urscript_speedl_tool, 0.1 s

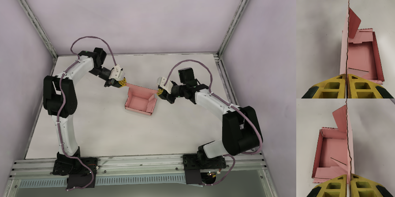R 60 742 495, -75 58 30, 27 -14 95, 0. L -118 736 545, 80 59 -12, -25 15 -95, 0. Camera 900, 1 85 53, 100 -1 0

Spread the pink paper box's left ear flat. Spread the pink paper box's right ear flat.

speedl(in_tool([-0.005, 0.001, -0.001, 0.24, 0.02, 0.25]), a=5) # right
rq_move(255) # right
speedl(in_tool([0.002, -0.005, 0.005, -0.20, 0.00, -0.27]), a=5) # left
rq_move(255) # left
